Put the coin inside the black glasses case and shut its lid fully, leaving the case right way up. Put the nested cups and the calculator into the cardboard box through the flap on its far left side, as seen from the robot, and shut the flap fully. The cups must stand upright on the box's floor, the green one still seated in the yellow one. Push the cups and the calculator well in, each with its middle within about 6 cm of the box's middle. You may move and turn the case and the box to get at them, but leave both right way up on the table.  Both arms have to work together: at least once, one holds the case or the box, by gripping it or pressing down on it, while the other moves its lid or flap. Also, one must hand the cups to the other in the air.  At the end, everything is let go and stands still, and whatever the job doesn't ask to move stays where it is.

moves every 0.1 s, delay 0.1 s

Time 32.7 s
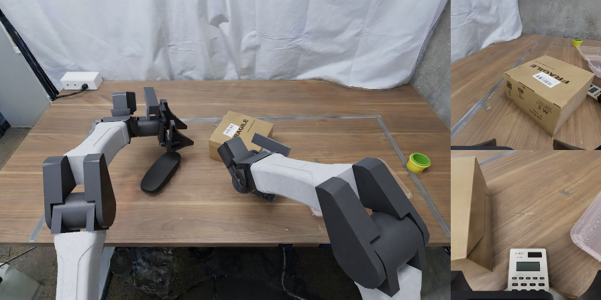C547 R532661361545565562581500441053 L475645400592522533534500406074

R500500499500500500495
R500500499500500500490
R500500499500500500495
R500500499500500500495
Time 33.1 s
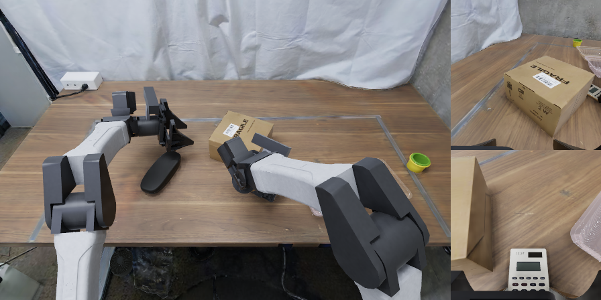C547 R532661361545565562581500441051 L475645400592522533534500406074

R500500499500500500495
R500500499500500500505 L499502499
L499503499
L500504499
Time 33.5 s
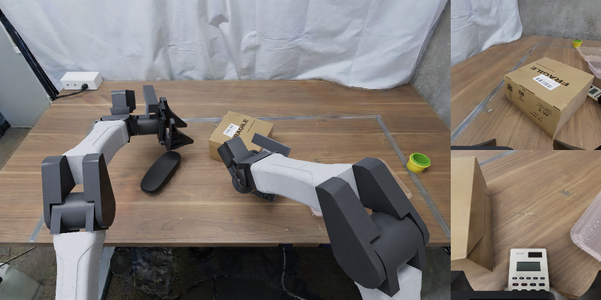C547 R533661361545564562581500441051 L475643400592522533534501406074

L500504499
L500504500
L500503500
L500502500
L500502500
L500502500
L500502500
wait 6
R500486499
R500471499
R500458499
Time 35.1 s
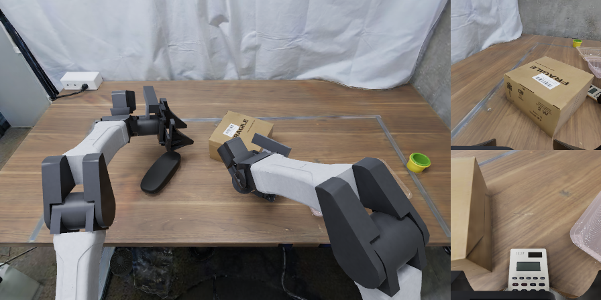C547 R533661361546564561581499441051 L475644400592522533534500406074

R498444502
R492452492504504502500
R489467479504508503500
R490490465503512502500
